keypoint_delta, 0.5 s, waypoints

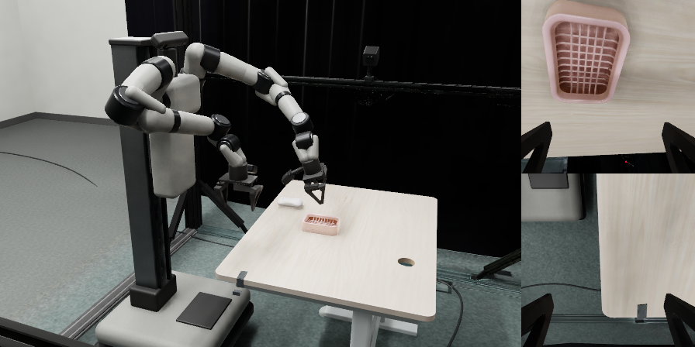R -66 582 1312, 1 100 0, 94 -1 -34, 89. L 203 606 1456, 34 94 4, 17 -10 98, 89. Camera 724, 0 34 94, 100 0 0

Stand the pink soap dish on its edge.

L507514475521495481490499499
